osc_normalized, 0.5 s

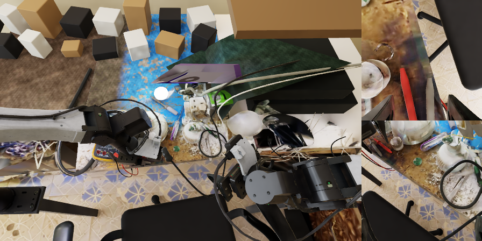R 65 -168 143, 48 58 -66, 69 -71 -12, 97. L 127 68 31, -7 -33 -94, -98 18 1, 48. Camera -81 -49 678, 47 -1 -88, -2 -100 0

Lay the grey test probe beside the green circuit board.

[0.000, 0.000, 0.000, 0.000, 0.000, 0.000, -1.00, 0.001, 0.002, -0.072, 0.000, 0.000, 0.000, 0.00]
